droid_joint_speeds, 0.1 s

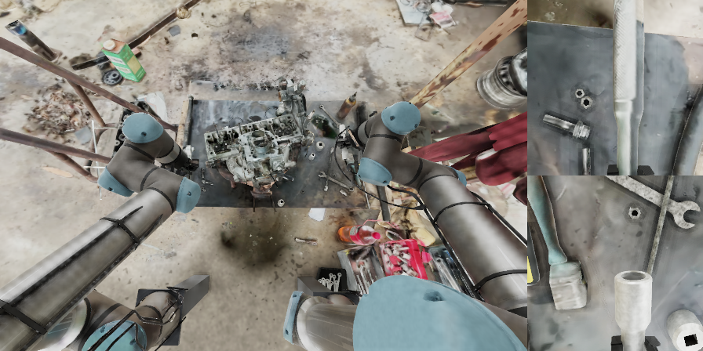R joints 70 -75 112 -141 -85 -18, 604 -355 112, 25 0 -97, 2 100 1, 16. L joints 68 -79 118 -129 -90 -27, 497 247 79, -1 0 -100, -9 100 0, 15. Camera 256 -36 792, 31 -1 -95, 2 -100 2

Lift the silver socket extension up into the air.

[0.27, -0.37, 0.06, 0.30, -0.07, 0.26, 1.00, 0.03, 0.03, -0.39, 0.35, 0.00, -0.37, 1.00]
